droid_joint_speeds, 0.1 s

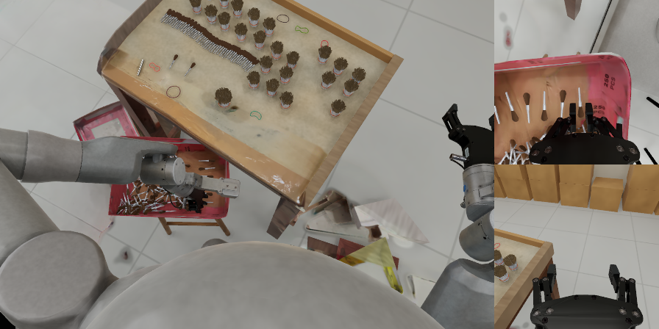R joints 11 11 0 -116 9 53 7, 568 -231 199, 95 15 -27, 16 -99 1, 69. L joints -63 69 114 -113 -42 38 -12, 253 242 -144, 8 -22 -97, -94 -35 0, 12. Camera 114 41 791, 29 13 -95, 42 -91 0

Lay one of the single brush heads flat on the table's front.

[0.00, 0.00, 0.00, 0.00, 0.00, 0.00, 0.00, 0.00, 0.03, -0.06, -0.01, 0.04, -0.03, 0.00, 0.04, 0.82]
